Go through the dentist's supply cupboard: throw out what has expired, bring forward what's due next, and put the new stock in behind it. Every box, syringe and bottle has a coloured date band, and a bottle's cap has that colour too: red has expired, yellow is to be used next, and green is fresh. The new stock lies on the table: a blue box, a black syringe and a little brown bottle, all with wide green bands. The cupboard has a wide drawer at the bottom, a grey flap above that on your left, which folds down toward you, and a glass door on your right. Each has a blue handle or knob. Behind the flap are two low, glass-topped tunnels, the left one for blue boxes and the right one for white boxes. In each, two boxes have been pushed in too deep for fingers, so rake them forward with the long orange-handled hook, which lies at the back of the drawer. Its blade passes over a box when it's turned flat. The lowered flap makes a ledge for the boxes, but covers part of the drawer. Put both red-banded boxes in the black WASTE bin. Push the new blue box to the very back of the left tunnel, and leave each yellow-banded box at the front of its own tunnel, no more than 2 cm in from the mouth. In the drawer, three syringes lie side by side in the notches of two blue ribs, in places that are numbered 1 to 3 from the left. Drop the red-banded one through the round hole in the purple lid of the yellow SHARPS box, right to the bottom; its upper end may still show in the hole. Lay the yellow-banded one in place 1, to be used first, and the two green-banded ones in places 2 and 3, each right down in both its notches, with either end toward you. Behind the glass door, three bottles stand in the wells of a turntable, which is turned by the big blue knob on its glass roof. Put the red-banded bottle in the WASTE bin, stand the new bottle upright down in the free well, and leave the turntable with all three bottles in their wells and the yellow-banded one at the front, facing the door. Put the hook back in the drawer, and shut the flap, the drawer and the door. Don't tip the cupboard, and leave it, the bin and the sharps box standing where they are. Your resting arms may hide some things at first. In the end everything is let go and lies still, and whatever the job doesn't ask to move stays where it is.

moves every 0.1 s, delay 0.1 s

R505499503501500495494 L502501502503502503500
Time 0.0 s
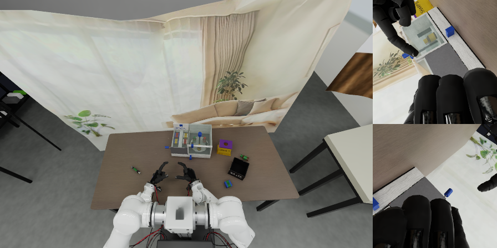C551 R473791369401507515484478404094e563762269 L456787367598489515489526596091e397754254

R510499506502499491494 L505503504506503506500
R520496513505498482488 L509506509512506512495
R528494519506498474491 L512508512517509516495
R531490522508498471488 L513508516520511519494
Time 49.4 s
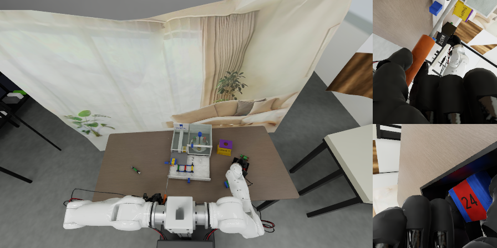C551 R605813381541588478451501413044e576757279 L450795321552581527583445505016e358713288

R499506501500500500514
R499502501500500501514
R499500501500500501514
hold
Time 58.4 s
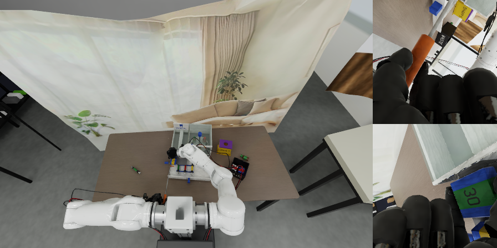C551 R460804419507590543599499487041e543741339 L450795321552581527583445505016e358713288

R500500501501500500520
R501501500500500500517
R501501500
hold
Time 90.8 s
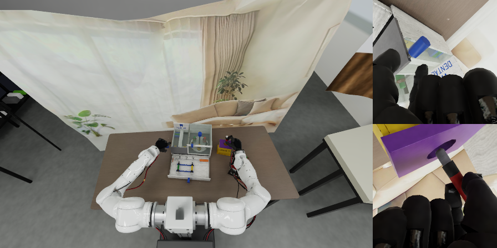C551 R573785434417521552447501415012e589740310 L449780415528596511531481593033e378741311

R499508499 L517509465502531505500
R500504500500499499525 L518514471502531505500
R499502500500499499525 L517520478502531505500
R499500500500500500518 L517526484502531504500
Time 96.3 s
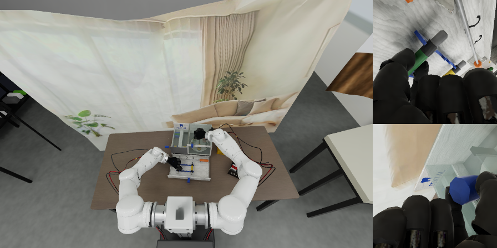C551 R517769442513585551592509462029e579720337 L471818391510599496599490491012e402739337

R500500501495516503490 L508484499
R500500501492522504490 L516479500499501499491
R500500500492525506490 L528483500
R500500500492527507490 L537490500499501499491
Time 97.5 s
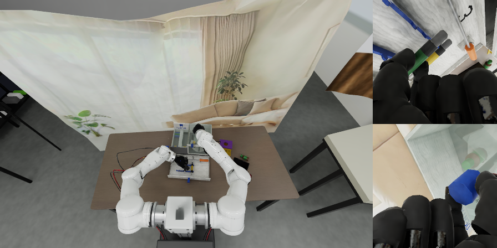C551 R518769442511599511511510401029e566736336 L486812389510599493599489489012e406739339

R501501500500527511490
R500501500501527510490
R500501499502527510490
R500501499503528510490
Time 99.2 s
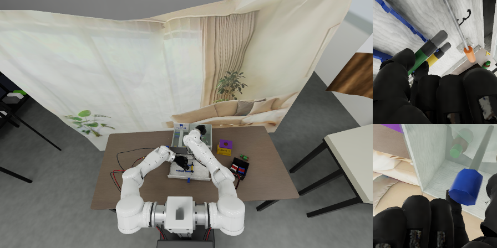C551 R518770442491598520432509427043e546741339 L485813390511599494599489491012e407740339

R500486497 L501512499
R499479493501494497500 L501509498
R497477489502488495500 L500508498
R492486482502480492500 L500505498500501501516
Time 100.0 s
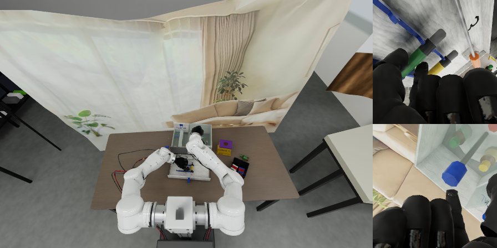C551 R511761432499598520471519406043e560743333 L485818390510599495599489491022e409741339

R487502476502472489495
R487501476502472488500
R486501476501471488500
R486500476501471488500
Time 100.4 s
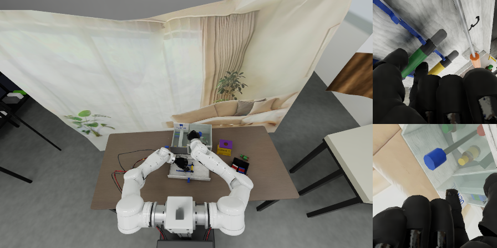C551 R505762422506597523515522404040e572742327 L485818390510599495599489492022e409741339

R488500477502472488500
R491505483502478491500
R495510490501483493500
R500517498500491495500
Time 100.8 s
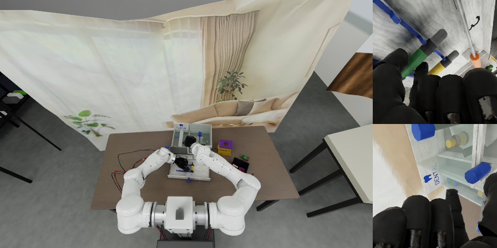C551 R499763414510595528551519416040e579738325 L485818390510599495599489492022e409741339

R504521505500498498500
R504519505
R502515503
R500507501500500500460
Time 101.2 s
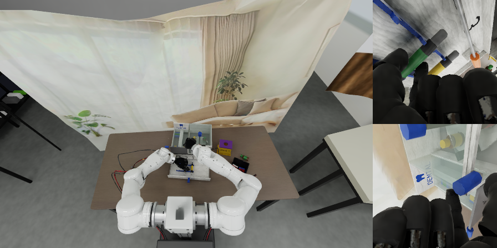C551 R500769415512595529555518419040e580738324 L485818390510599495599489492022e409741338

R500503500500500500460
R500501500500500500487
R499500500500500500487
R499500500500500500487
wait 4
L500494500
L499487500
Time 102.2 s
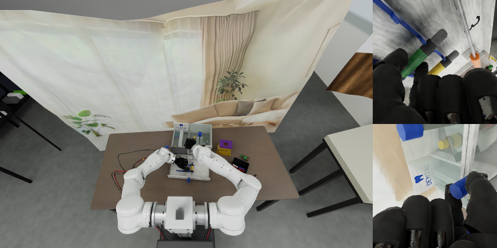C551 R500770415512595529555518419016e580738324 L485818390510599495599489492022e408741338

L501472498
L503460497
L522469498
L538484499500502499500
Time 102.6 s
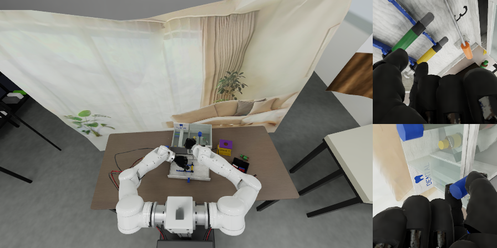C551 R500770415512595529555518419016e580738324 L486808389510599495599490492022e403739338

L538497498
L526503502
L510506502
L504503501
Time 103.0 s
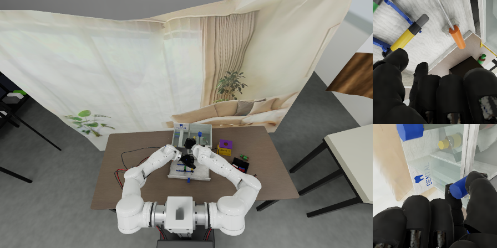C551 R500770415512595529555518419016e580738324 L498806388511599495599488490022e410740340

L499502501
hold
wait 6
L501503500
L501507500
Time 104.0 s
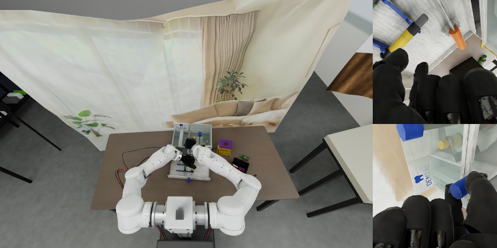C551 R500770415512595529555518419016e580738324 L499806389511599495599489491022e411740340

L501515499
L501521499500500501500
L501524498
L502523498
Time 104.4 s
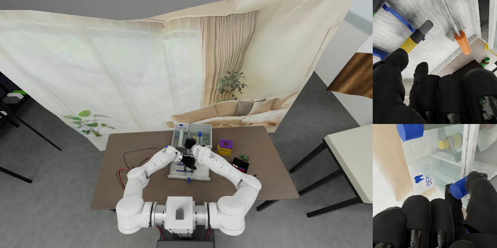C551 R500770415512595529555518419016e580738324 L499812389510599495599489490022e415741340

L501518498
L500513498
L499506499500500500477
L499503499500500500477
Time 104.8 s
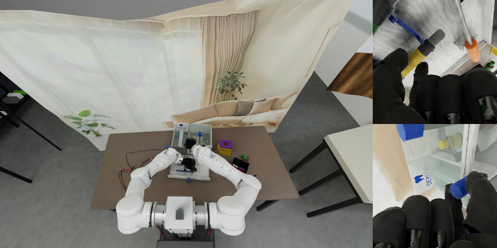C551 R500770415512595529555518419016e580738324 L500818389510599495599490490017e419742340

L501500499500500500491
L501500499500500500491
L500500499500500500491
hold
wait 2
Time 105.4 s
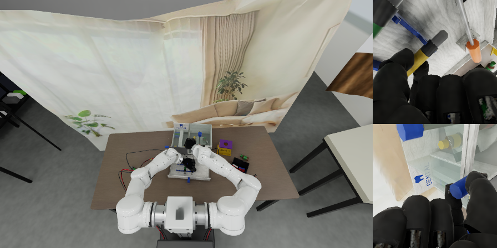C551 R500770415512595529555518419016e580738324 L500819388510599496599490490012e418742340

hold
L500494500
L499488500
L489483502
L479481504
L463488506
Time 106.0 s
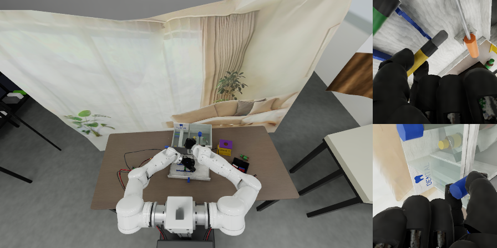C551 R500770415512595529555518419016e580738324 L497814388510599495599490490012e414741340

L454494506
L449498507
L452499506500501500491
L465499505
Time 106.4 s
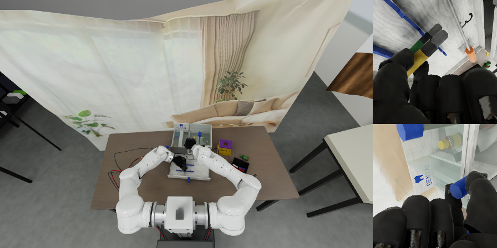C551 R500770415512595529555518419016e580738324 L480812390511599495599489490012e403738338

L473501505
L487500502
L494500502
L499500501
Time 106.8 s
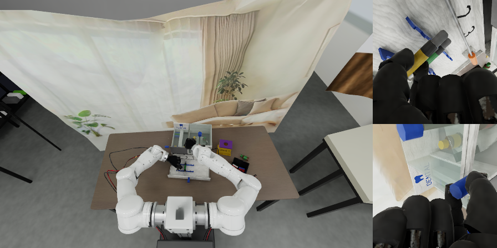C551 R500770415512595529555518419016e580738324 L471812391510599495599489489012e399736338

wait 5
L499502501
L499505501
L500510500
L501513500500501500491
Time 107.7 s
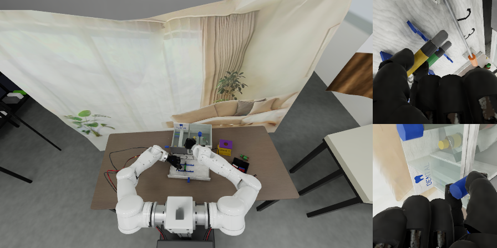C551 R500770415512595529555518419016e580738324 L471813391510599495599489489012e400737338

L500514499
L500513499
L500509499
L500506499
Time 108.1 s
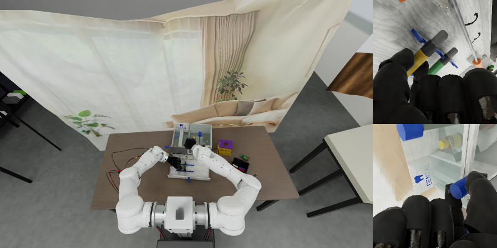C551 R500770415512595529555518419016e580738324 L471818392510599496599490488012e403738339

L500502499499501500515
L501501499499501500515
L501501500500500500511
hold
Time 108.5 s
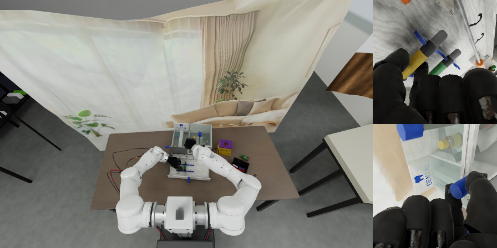C551 R500770415512595529555518419016e580738324 L471819391510599495599490488021e405738339

hold
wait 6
L499493500
L499486500
L496472499
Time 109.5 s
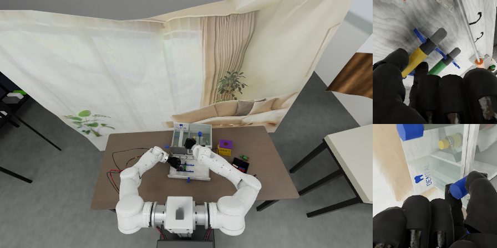C551 R500770415512595529555518419016e580738324 L471817391510599495599489488021e403738339

L495461497500499500500
L480465495500494500500
L467476493501489501500
L448493493500484502500
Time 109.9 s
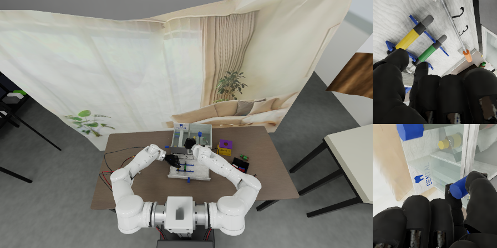C551 R500770415512595529555518419016e580738324 L465805390510599496599490495021e390733334

L441501494500482502500
L434507496499479503500
L435506496499479503500
L436506496500480503500
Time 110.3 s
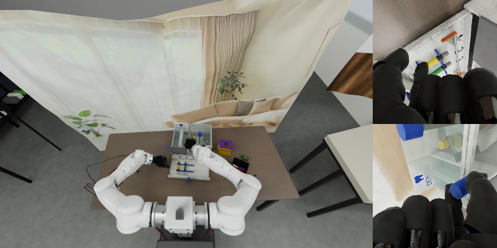C551 R500770415512595529555518419016e580738324 L440805389508600497597493522021e374730319

L437506496500481502500
L437507496500480502500
L437508497499480503500
L435508496499480503500
